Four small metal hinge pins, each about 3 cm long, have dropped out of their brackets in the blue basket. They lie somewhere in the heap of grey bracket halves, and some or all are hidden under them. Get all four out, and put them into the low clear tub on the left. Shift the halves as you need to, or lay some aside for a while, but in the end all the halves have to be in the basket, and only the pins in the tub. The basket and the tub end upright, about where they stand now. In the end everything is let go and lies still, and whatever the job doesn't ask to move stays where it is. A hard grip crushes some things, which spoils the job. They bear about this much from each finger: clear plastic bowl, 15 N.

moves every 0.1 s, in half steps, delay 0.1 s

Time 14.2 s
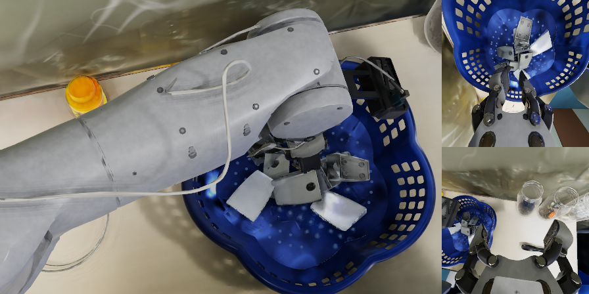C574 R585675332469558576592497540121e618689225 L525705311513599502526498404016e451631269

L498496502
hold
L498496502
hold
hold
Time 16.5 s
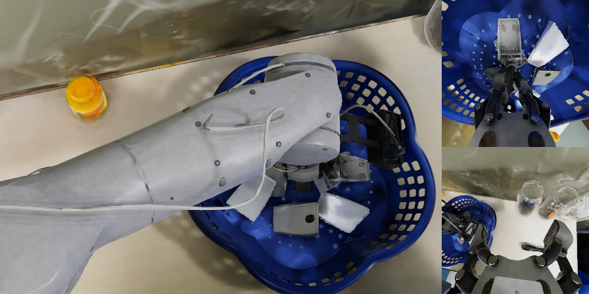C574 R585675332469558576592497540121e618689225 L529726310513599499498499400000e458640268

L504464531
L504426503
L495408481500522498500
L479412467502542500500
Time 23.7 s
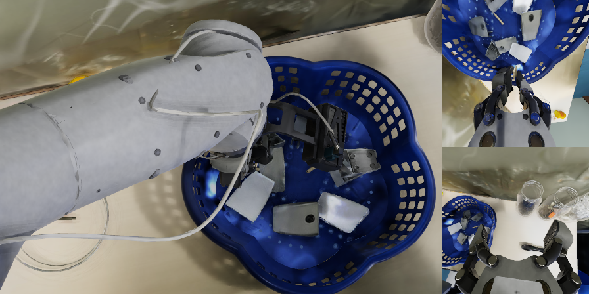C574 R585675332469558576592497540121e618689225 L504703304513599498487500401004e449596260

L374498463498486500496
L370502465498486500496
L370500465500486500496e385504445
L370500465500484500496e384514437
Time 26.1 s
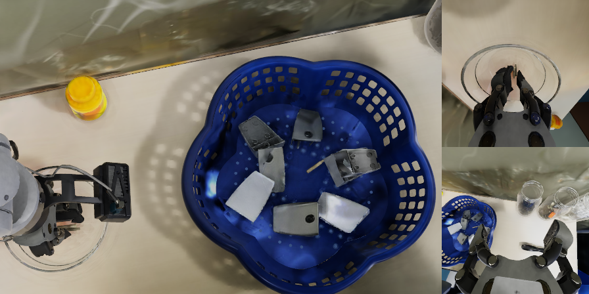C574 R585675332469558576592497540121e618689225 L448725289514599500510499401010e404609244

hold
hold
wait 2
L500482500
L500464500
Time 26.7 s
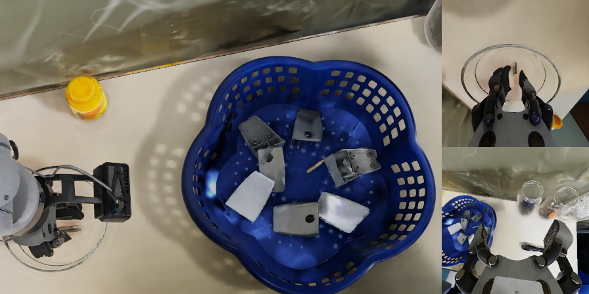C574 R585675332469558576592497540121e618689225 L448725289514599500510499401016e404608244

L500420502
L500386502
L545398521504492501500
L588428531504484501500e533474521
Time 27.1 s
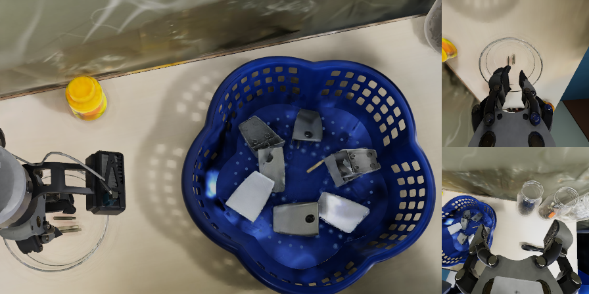C574 R585675332469558576592497540121e618689225 L449709289513599500512498401016e404601240

L619466529500484500500e553496552
L631494531500480498500
L633506529500480500500
L633504529498482500500
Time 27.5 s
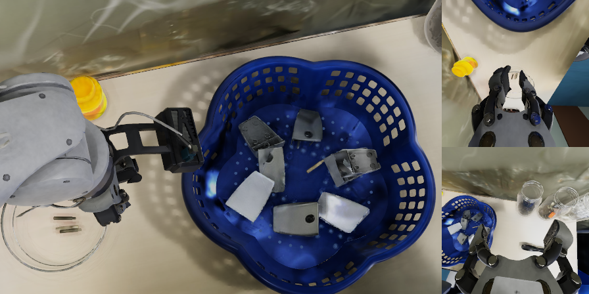C574 R585675332469558576592497540121e618689225 L473703296513599503527499404016e416599249

L633504529498480500500e582536562
L633504531500480500500e581548556
L637506528498480498500
L637504530500480498500
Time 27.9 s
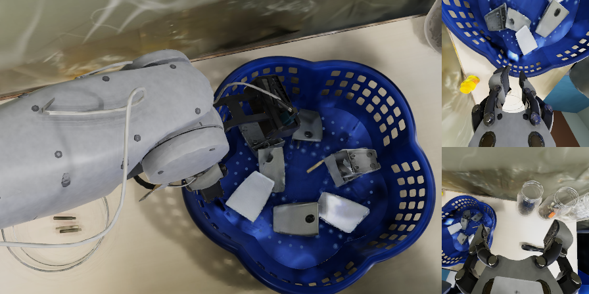C574 R585675332469558576592497540121e618689225 L500704303512599505542499409016e434605261

L631504529500480500500
L626504526498480500500e602554523
L590504519498486498500e571548512
L561504511498490498500
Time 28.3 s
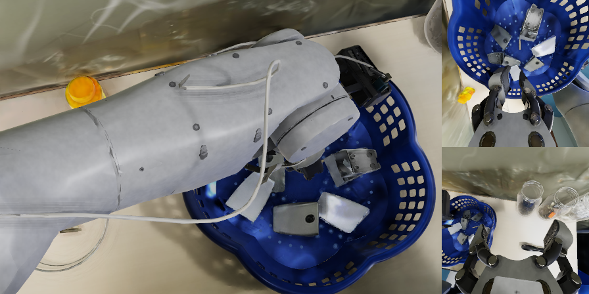C574 R585675332469558576592497540121e618689225 L525704309511599507555499416016e454613267

L525502508
L510500499
hold
hold
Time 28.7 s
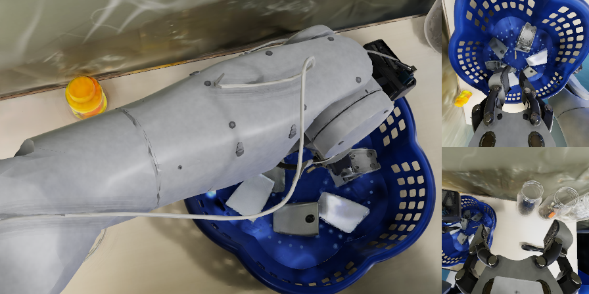C574 R585675332469558576592497540121e618689225 L531705310511599507557499418016e460617268

L500520502
L502540502
L506580503500498500500
L512608504
L505594497e518576501
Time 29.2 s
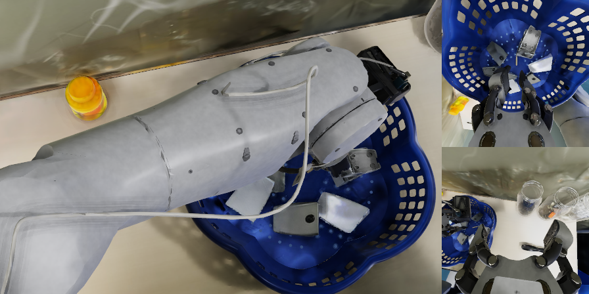C574 R585675332469558576592497540121e618689225 L532715312512599508559499419016e463622268

L501564496e506560499
L502538498
L502528498
L502514498
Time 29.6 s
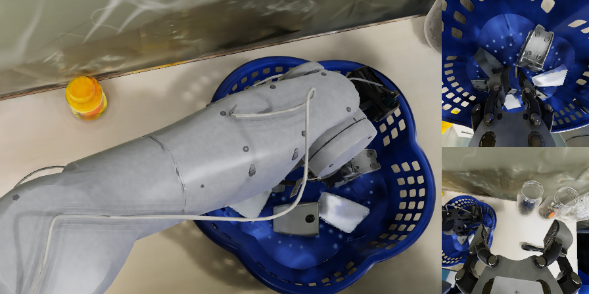C574 R585675332469558576592497540121e618689225 L532727312512599507559499419016e465633268

L498506498
L499506496
L499506496
L496506497
L496506497
L499506496
L499506496
L496506497
L496506497
L498506498
L499506496
L497506495
L497506495500500500484
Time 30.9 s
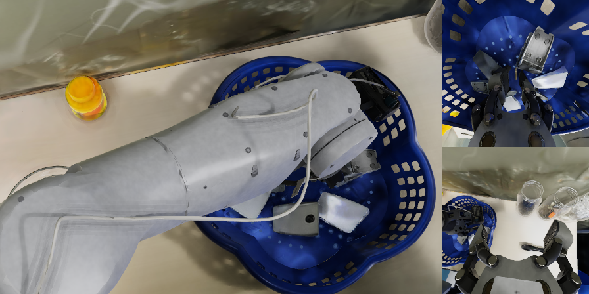C574 R585675332469558576592497540121e618689225 L533728312512599508559499419016e465634268

L497506495500500500484
L499506494498500502493
L499504496
L499504496
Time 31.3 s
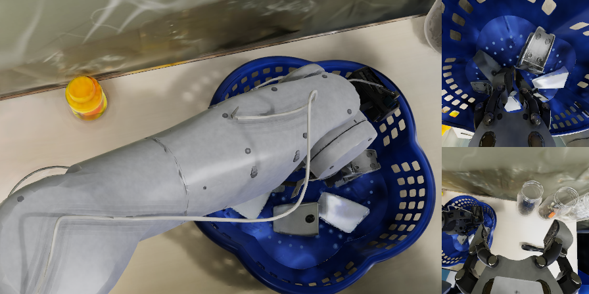C574 R585675332469558576592497540121e618689225 L533728312512599508559499419001e465634268

L499504496
L499504496
L499504496
L499484496
L499466496
L490422503
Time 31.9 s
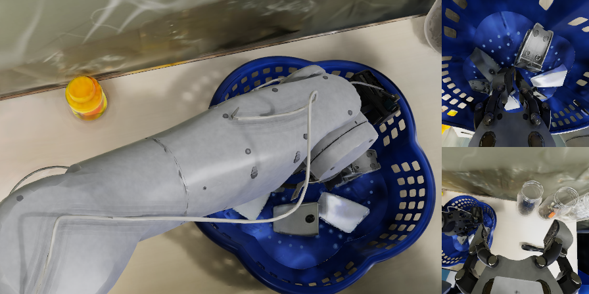C574 R585675332469558576592497540121e618689225 L532727310511599506559499419001e464632268

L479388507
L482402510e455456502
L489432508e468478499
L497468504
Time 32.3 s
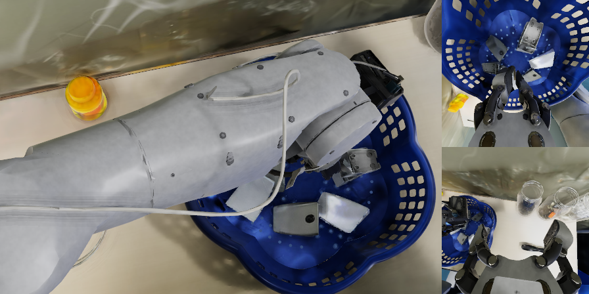C574 R585675332469558576592497540121e618689225 L529711310511599506559499419001e458624269

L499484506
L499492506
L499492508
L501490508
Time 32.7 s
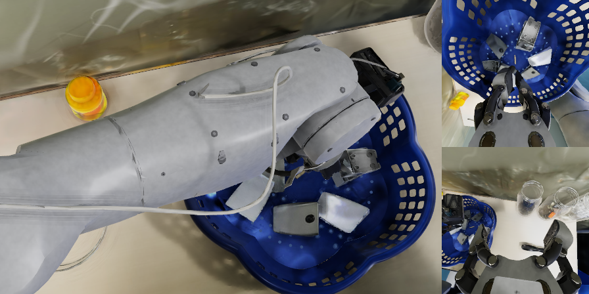C574 R585675332469558576592497540121e618689225 L529709310511599506559498419000e456623269

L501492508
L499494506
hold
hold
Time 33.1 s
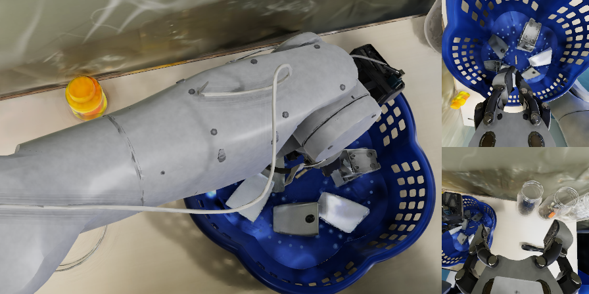C574 R585675332469558576592497540121e618689225 L529708311511599507559499419000e457623269

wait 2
L502518498498496502515
L504536499497490504515
L507570491495486505512
L510592489493486505500
L502582488493492503500
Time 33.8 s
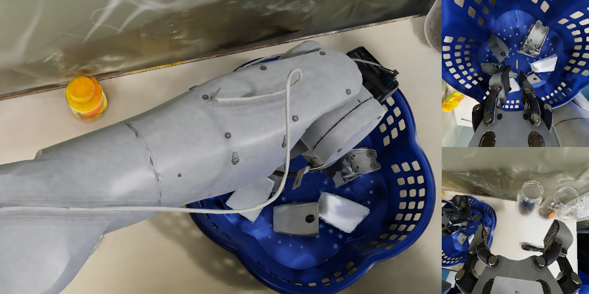C574 R585675332469558576592497540121e618689225 L529717311508599507565500424014e460628269

L494560489e503548496
L493540495e494536497
L497530492
L501514496
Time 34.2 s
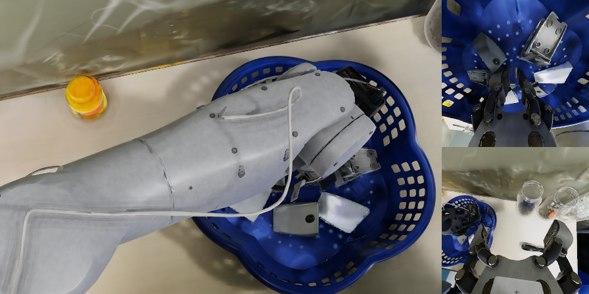C574 R585675332469558576592497540121e618689225 L529727310507600505567499426015e462636268

L500508498
L500506498
L501506496
L501506494
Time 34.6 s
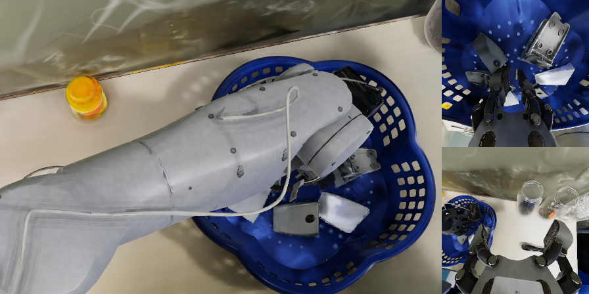C574 R585675332469558576592497540121e618689225 L528728310507600505567499426015e462637268

L501506494
L501506496
L501506496
L501506494
L501506494
L501506496
L501506496
L501506494
L501506494500500502485
L501506494500500502485
L503504492498502500494
L501504492
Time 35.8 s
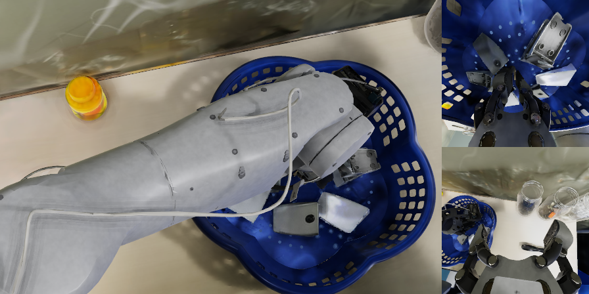C574 R585675332469558576592497540121e618689225 L528728311507600506567500426001e462637268

L501504494
L501504494
L501504494
L501504494
L501484494
L501466494
L490422501505500497499
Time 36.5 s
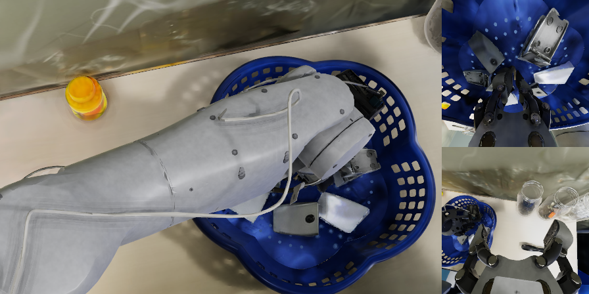C574 R585675332469558576592497540121e618689225 L529727309507600504567498425001e461635268

L479390505507498493499
L479404507507498493499
L487434504507500495499e460474498
L494468501e480494499
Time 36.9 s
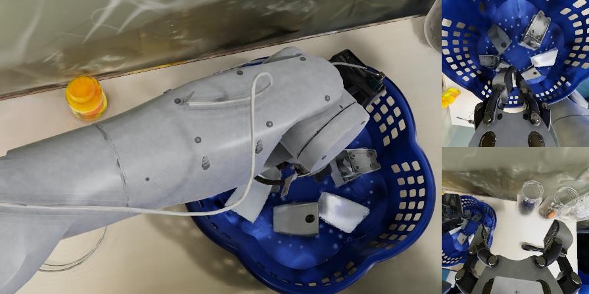C574 R585675332469558576592497540121e618689225 L525711309510599507567499426001e453627269

L500486502
L498496502
L497496504
L497496504
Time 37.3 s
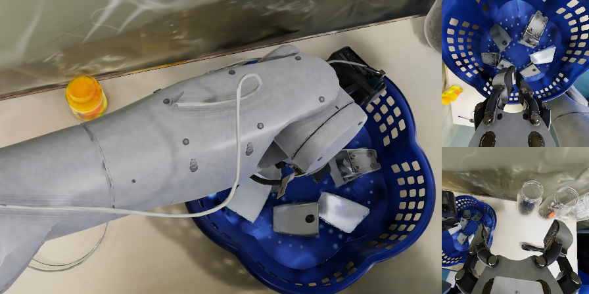C574 R585675332469558576592497540121e618689225 L525708309511599508567499425001e450626269

L499496504
L500496502
L500496502
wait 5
L484494498
L469488493
L433476486
L406468478
